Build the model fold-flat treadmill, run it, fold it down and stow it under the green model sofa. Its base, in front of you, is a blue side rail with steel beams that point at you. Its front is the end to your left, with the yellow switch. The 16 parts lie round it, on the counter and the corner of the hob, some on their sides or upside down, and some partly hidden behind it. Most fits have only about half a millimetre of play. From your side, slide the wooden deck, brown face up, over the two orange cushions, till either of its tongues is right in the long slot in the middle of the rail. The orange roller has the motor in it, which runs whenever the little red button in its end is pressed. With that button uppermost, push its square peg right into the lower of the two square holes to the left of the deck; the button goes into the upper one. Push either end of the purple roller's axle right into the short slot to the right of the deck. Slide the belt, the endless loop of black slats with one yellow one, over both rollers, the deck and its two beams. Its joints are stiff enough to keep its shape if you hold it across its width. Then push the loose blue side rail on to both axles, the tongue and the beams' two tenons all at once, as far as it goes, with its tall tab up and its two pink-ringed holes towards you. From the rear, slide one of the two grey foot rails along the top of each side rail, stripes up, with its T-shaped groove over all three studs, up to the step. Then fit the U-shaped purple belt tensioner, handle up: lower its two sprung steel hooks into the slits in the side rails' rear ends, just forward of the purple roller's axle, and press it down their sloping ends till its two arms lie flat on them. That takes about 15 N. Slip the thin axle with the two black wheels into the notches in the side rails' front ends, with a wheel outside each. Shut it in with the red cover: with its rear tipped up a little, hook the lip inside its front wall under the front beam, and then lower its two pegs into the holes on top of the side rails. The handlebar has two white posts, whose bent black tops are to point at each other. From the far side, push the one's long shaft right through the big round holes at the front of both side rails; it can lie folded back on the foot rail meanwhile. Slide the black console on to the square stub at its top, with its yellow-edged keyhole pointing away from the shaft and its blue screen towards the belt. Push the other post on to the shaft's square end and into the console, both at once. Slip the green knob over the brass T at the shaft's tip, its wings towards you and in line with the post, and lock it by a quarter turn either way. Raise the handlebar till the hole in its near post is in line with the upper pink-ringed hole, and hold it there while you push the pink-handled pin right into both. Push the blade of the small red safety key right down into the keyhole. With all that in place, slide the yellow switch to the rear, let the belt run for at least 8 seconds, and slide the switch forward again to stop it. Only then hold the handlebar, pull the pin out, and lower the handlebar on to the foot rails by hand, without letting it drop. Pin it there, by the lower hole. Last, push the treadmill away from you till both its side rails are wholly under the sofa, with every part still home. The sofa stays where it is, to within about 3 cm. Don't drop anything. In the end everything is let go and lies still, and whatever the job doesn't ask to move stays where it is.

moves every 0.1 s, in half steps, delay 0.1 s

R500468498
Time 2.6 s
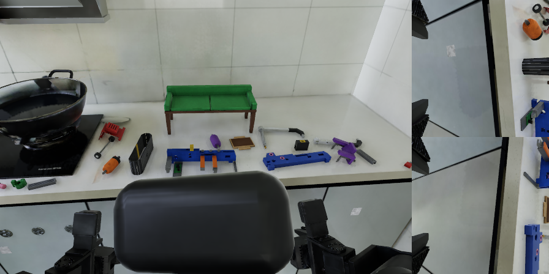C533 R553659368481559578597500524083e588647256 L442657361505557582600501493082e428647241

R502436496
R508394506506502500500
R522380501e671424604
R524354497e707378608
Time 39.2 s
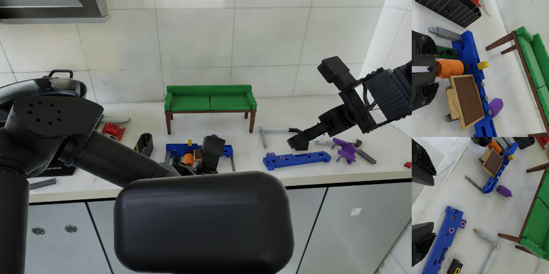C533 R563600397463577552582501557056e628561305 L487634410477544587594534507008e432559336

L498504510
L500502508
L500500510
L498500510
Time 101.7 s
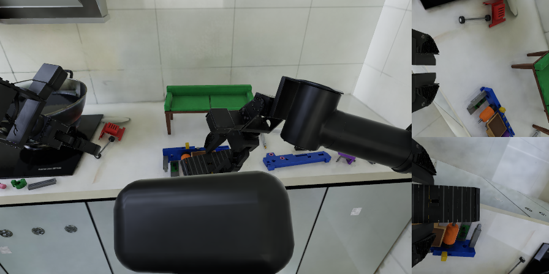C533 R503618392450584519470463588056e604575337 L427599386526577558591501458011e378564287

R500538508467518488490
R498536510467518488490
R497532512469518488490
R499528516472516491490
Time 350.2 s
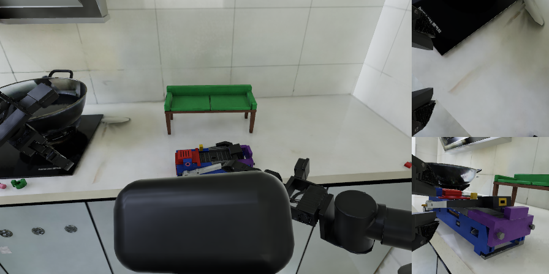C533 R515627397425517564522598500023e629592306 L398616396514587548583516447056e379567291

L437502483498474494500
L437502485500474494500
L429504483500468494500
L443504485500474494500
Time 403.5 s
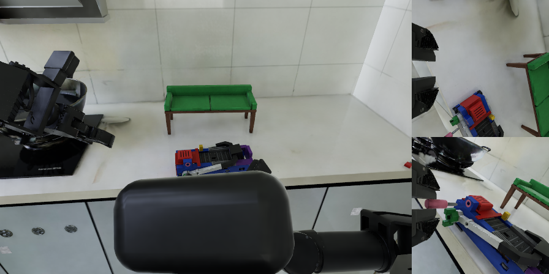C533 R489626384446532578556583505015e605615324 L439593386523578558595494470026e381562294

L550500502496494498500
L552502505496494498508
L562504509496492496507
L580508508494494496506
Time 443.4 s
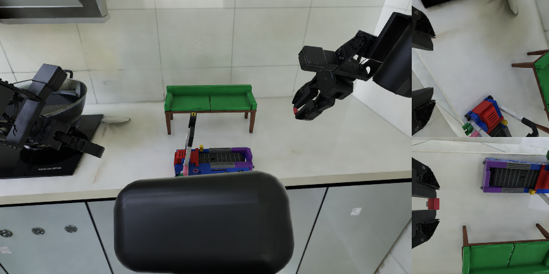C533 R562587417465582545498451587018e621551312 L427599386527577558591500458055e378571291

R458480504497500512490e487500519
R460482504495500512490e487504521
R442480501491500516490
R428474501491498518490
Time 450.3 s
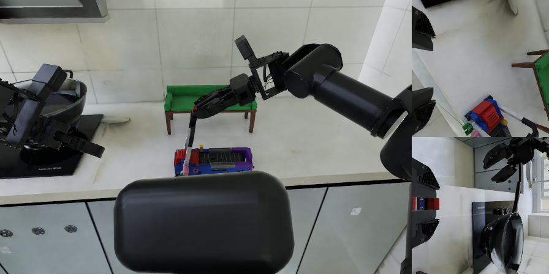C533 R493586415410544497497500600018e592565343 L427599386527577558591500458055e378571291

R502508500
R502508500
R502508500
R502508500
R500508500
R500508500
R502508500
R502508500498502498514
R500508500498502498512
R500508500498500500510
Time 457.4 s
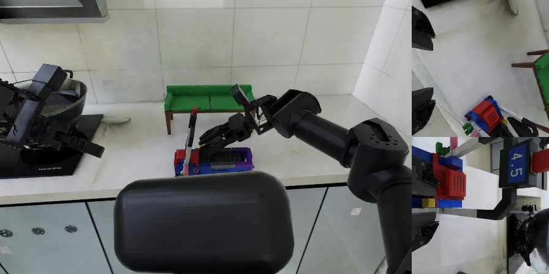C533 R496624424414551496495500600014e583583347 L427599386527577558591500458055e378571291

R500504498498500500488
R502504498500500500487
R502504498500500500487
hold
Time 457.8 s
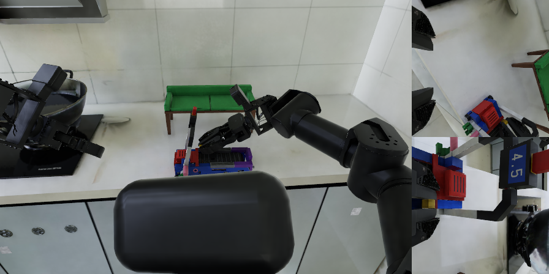C533 R496624424414550496495500600014e583583347 L427599386527577558591500458055e378571291

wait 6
R506502500
R514502501
R518502501
R518502501
R514502501
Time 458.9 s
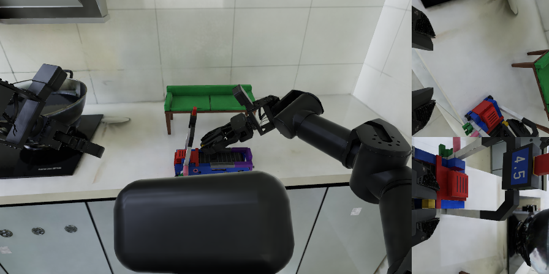C533 R498624424414550496495500600014e584583347 L427599386527577558591500458055e378571291

R514502501
R516502501
R516502501
R510502500
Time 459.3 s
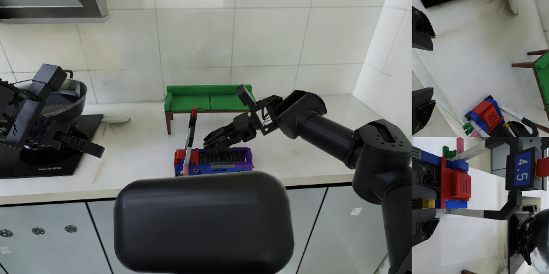C533 R500624424414550496495500600014e585583346 L427599386527577558591500458055e378571291

R506502500
R506502502
R506502502
R506502502
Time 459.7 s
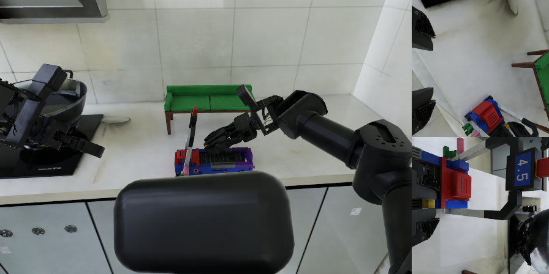C533 R501624424414550496495500600014e585583346 L427599386527577558591500458055e378571291

R504502502
R504502502
R504502502
R506502502
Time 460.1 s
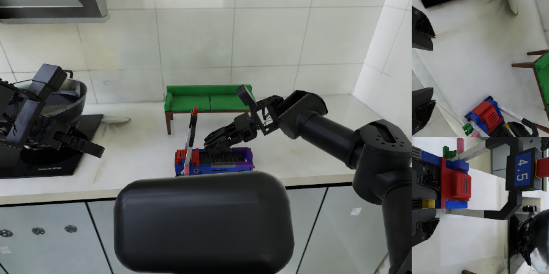C533 R501624424414550496495500600014e585583346 L427599386527577558591500458055e378571291

R506502502
R504502502
R504502502
R504502502
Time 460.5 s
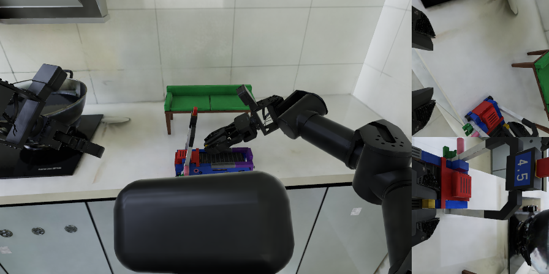C533 R501624424414550496495500600014e585583346 L427599386527577558591500458055e378571291

R504502502
R504502502
R504502502
R504502502
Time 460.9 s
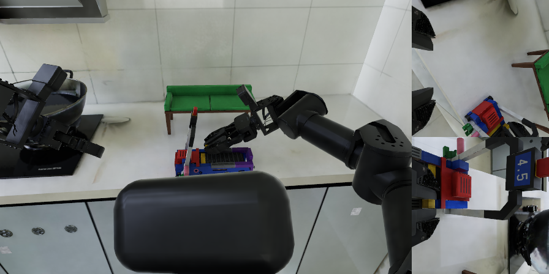C533 R501624424414550496495500600014e585583346 L427599386527577558591500458055e378571291

R504502502
R504502502
R504502502
R504502500
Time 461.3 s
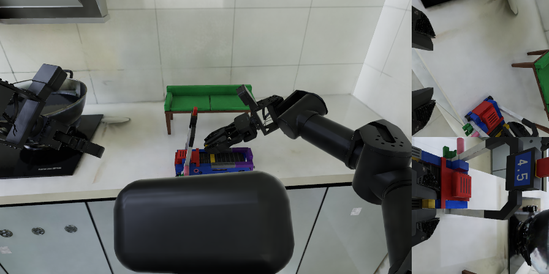C533 R501624424414550496495500600014e585583346 L427599386527577558591500458055e378571291

R504502500
R504502500
hold
hold
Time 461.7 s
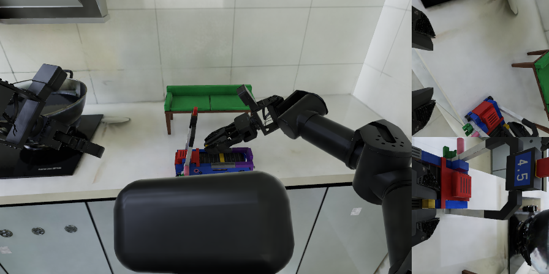C533 R501624424414550496495500600014e585583346 L427599386527577558591500458055e378571291

hold
hold
hold
hold
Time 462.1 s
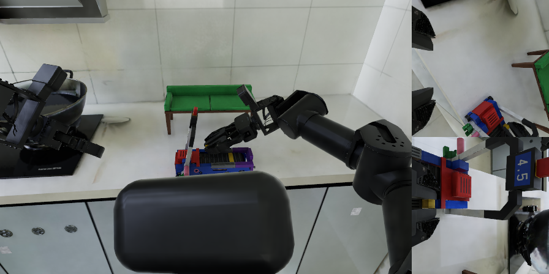C533 R501624424414550496495500600014e585583346 L427599386527577558591500458055e378571291

hold
hold
hold
hold
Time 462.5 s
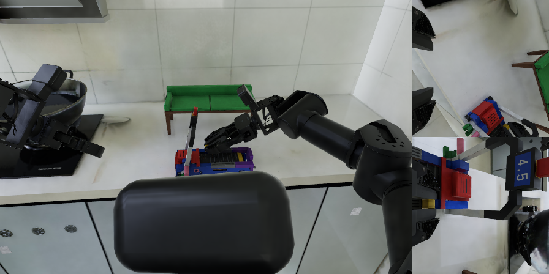C533 R501624424414550496495500600014e585583346 L427599386527577558591500458055e378571291

hold
hold
hold
hold
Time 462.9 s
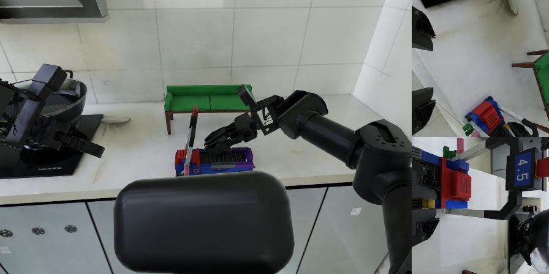C533 R501624424414550496495500600014e585583346 L427599386527577558591500458055e378571291

hold
hold
hold
hold
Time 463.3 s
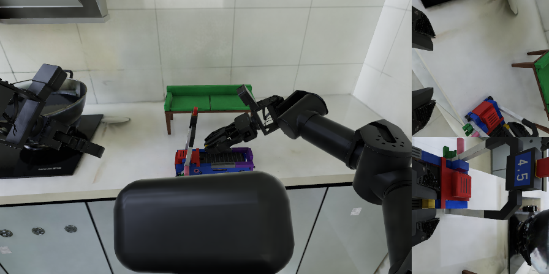C533 R501624424414550496495500600014e585583346 L427599386527577558591500458055e378571291

hold
hold
hold
hold
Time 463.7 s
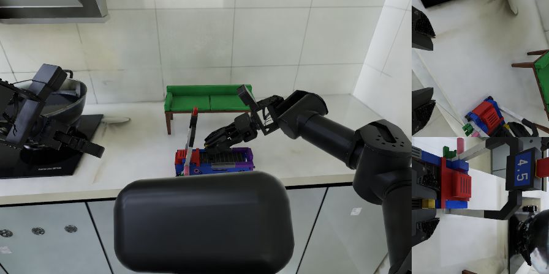C533 R501624424414550496495500600014e585583346 L427599386527577558591500458055e378571291

hold
hold
hold
hold
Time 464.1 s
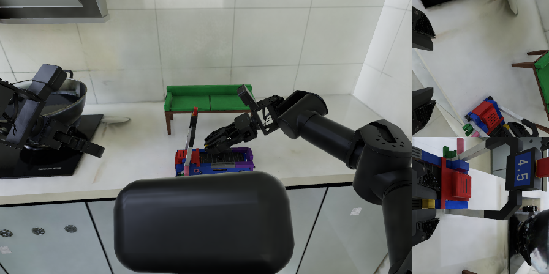C533 R501624424414550496495500600014e585583346 L427599386527577558591500458055e378571291

hold
hold
hold
hold
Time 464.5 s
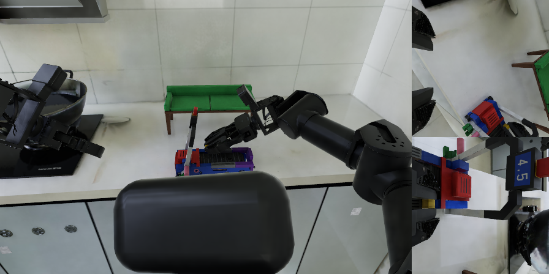C533 R501624424414550496495500600014e585583346 L427599386527577558591500458055e378571291

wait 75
R496502502
R488502501
R484502499
R484502499
R486502499
R484502499
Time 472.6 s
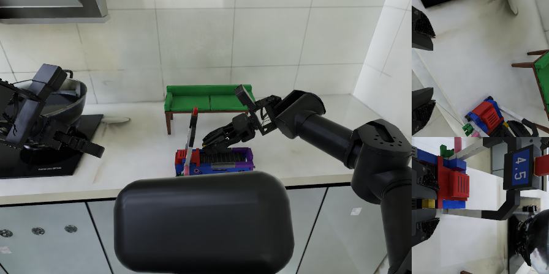C533 R499624424414550496495500600014e584583347 L427599386527577558591500458055e378571291

R484502499
R486502499
R490502500
R494502500
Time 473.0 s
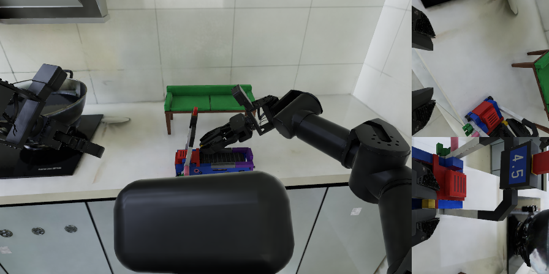C533 R497624424414550496495500600014e583583347 L427599386527577558591500458055e378571291

R496502500
R496502500
R496502500
R496502500
R496502500
R496502500
R496502500500500500520 L504482496499496488500
R496502500500500500520 L506464490497492476500
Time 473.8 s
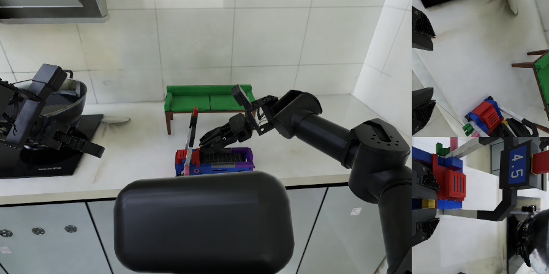C533 R497625424414550496495500600015e584583347 L428599385529577557591497458055e378571290

R510494500500500500517 L510462492498488468500
R522480501500500500508 L516470497496486466500
R540468502 L526482499494486466500
R544462502 L530486499494488466500
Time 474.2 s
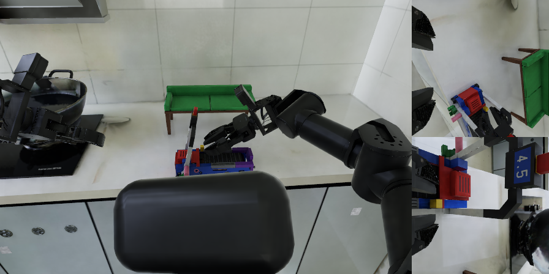C533 R502623424414551496496501600032e587582346 L432591385541569559591474466055e377571287

R536458498496510508500 L538492500494488466500
R522454493489520513500 L544494502494488466500
R511458481485522515500 L550498504494488466500
R497464474485524517500 L552500507494488466500
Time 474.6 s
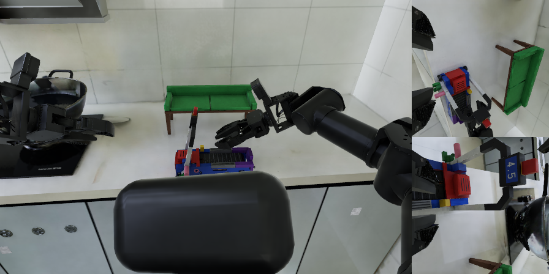C533 R510617424411545504509509599033e597580341 L441588386552559561584451475055e375574283

R494472468485524517500 L558504507492490466500
R494478462483524517500 L560506507492490468500
R490478457483524517500 L562508509494490468500
R488480455483524517500 L562508511494490466500
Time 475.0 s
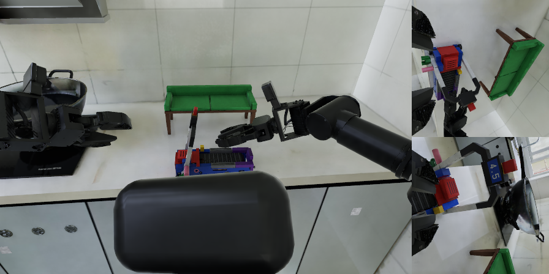C533 R510613419408536518527523593033e609582333 L453587388561547564571431484055e375576280

R486482453485524517500e546526454 L561512513494490466500
R484486451485524517500e544528454 L563512515494488466500
R483486447483524517500 L563514515492490466500
R481488447483524517500 L563514515492490466500
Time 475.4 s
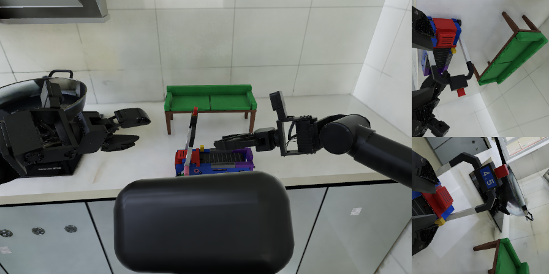C533 R509612411410529533542538582033e618586324 L465587392566533568552415491055e375579281

R479488447485524517500 L559514519492490466500
R479492445485526517500 L561516517494490466500
R477494445483526517500 L557516523494490468500
R475496445483524519500 L557518523492492468500
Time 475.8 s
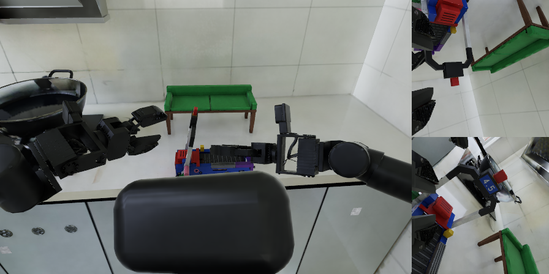C533 R507612402416524548553553566033e624588315 L477589397566519572530405498055e377583287

R473498447483524519500 L549516526495494478500
R474502449483526517500 L543516524496498490500
R472506449483524517500 L523508515
R474508451481524519500 L504504508
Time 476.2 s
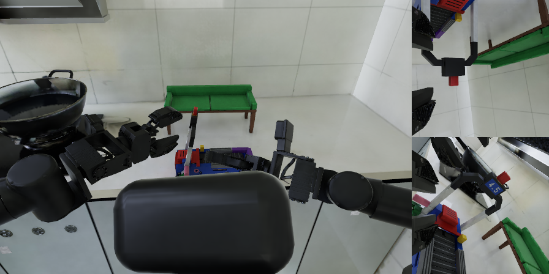C533 R504612394424520562558566549033e626593312 L485591402567514573520402501055e380587294

R474510455481526519500 L496502504
R472510457481526519500
R472512461481524519500
R474514467481524519500e453580520
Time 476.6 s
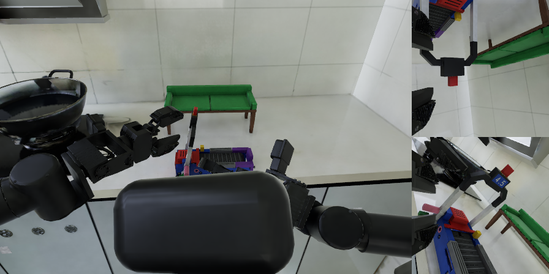C533 R500615387436520574557578528033e621602314 L485591402566514573520402501055e380587295

R475516475479526519500e441588521
R477514483479526519500
R485506489489514512500
R488512497494508506500
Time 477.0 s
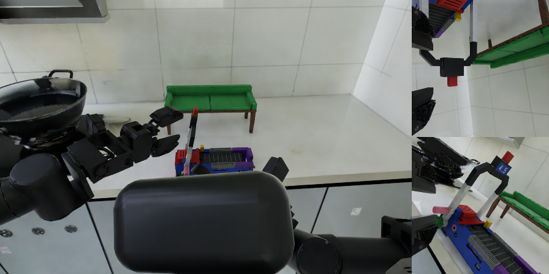C533 R496617384446522581552585511033e612615318 L485591402566514573520402501055e380587295

R494512506496508504500
R490512504496504506500 Le502514500
R494510504496504504500 Le502516500
R492508504496506504500
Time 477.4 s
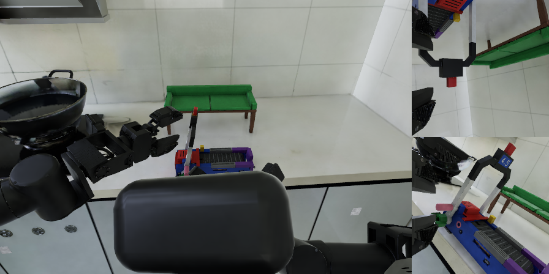C533 R495620384449524583550587506033e607620319 L484591402566514574520402501055e380588295

R490508504496506504500
R492510504496504504500
R496504504
hold
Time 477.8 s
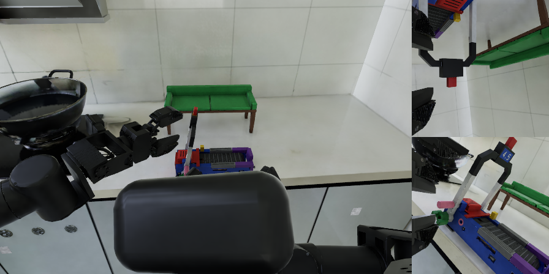C533 R494622385451524584548587503033e604622319 L484591402566514574520402501055e380589295

hold
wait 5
L511504515
L519508527500500498500
L519508527
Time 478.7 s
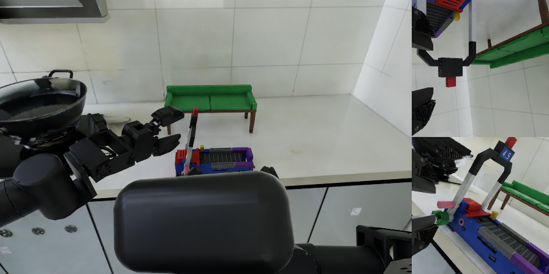C533 R493622385451524584548588502033e604622319 L486591405566514573519402501055e381590297

L513506523
L513504519
L511502517
L509502514
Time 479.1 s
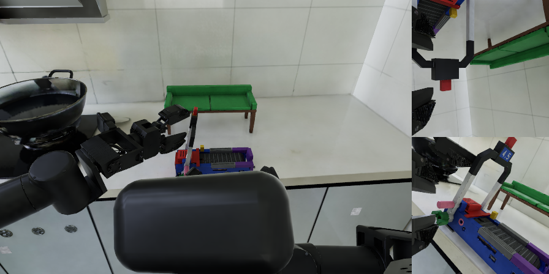C533 R493622385451524584548588502033e604622319 L489593408567514573519402501055e384592302

L506500510e510516508
L506502508e510518508
L508502510
L510502510
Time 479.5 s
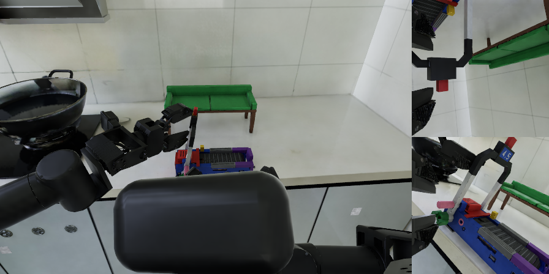C533 R493622385451524584548588502033e604622319 L491593410566514574519402501055e386594304

L506500506500500500460
L502500502500500500460
L500500502500500500460
L500500500500500500465
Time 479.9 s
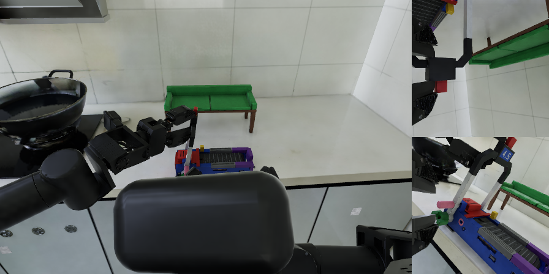C533 R493622385451524584548588502033e604622319 L492593411566514573519402501035e387595305

L500500500500500500465
L500500500500500500465
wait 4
R491504518
R484508533
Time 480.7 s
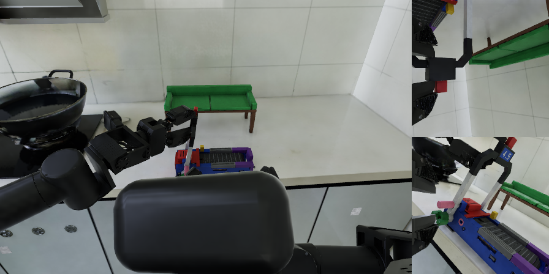C533 R493623386451525584548588502033e603622320 L492593411566514573519402501035e387595305

R484506531
R489504525
R489504521
R491504520e486510503
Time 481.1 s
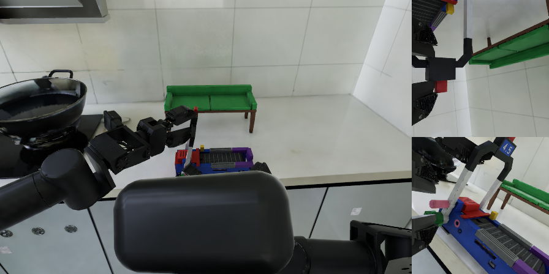C533 R490624392451525584548588502033e600623322 L492593411566514573519402501035e387595305

R491504516e486510501
R493506512
R494504510
R494504510
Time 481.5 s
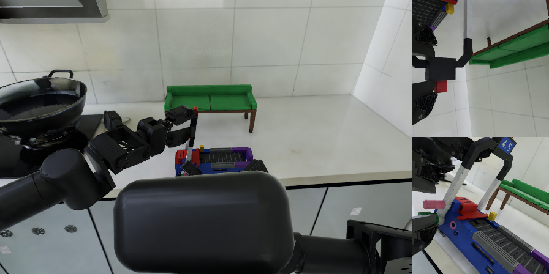C533 R489624394451525584548588502033e599624323 L492593411566514573519402501035e387595305

R494502510
R494502510
R496502506500502500468
R498500502500502500468
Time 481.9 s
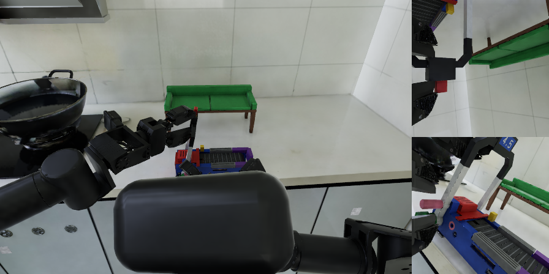C533 R488625396452525584548588502025e598624323 L492593411566514573519402501035e387595305

R498502500500500500476
R500502498500500500487
R500502498500500500487
R500502498500500500487
